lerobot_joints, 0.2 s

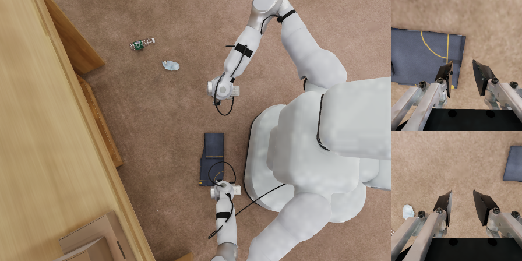R joints 29 37 -88 117 -35 30 -67, 332 -226 265, 3 -12 -99, -20 97 -12, 31. L joints -10 -36 101 -112 40 2 45, 212 228 97, -1 1 -100, -22 98 1, 31. Camera 363 163 1441, 3 -17 -98, -98 -19 0
{"right_j1.pos": 28.7, "right_j2.pos": 36.8, "right_j3.pos": -87.8, "right_j4.pos": 117.0, "right_j5.pos": -34.6, "right_j6.pos": 29.7, "right_j7.pos": -67.5, "right_grip.pos": 32, "left_j1.pos": -9.8, "left_j2.pos": -35.8, "left_j3.pos": 100.9, "left_j4.pos": -111.5, "left_j5.pos": 40.3, "left_j6.pos": 1.6, "left_j7.pos": 44.8, "left_grip.pos": 32}

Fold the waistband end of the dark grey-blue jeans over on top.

{"right_j1.pos": 30.7, "right_j2.pos": 36.2, "right_j3.pos": -89.1, "right_j4.pos": 117.2, "right_j5.pos": -34.1, "right_j6.pos": 30.6, "right_j7.pos": -67.3, "right_grip.pos": 33, "left_j1.pos": -9.8, "left_j2.pos": -35.8, "left_j3.pos": 100.8, "left_j4.pos": -111.5, "left_j5.pos": 40.3, "left_j6.pos": 1.6, "left_j7.pos": 44.8, "left_grip.pos": 33}
